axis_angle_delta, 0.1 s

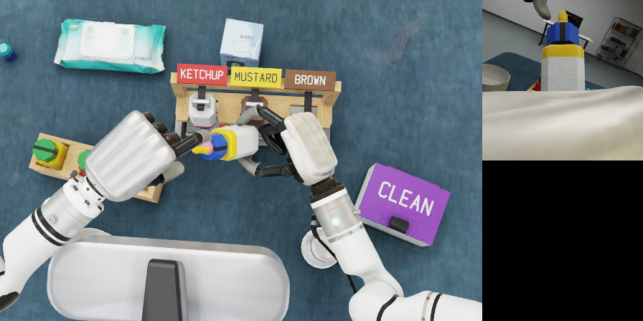R 401 30 235, -1 100 -8, 93 4 37, 43, tips -19 92 125, -34 133 145, -32 81 87, -42 81 67, -56 83 55. L 359 100 327, 21 -66 -73, 50 -57 66, 58, tips -2 86 130, 12 140 147, 18 80 84, 35 78 77, 50 82 63. Camera 205 21 1124, 18 1 -98, 5 -100 0

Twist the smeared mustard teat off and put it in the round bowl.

right position: -0.1 0.1 0.0; rotation: 0.80 0.59 0.10 0.3; gripper: 0.0; thumb: 0.0 0.0 0.0; index: 0.0 0.0 0.0
left position: 0.2 -0.2 -0.4; rotation: -0.91 0.02 -0.42 1.1; gripper: 5.6; thumb: 0.0 -0.1 0.1; index: 0.0 0.0 0.0
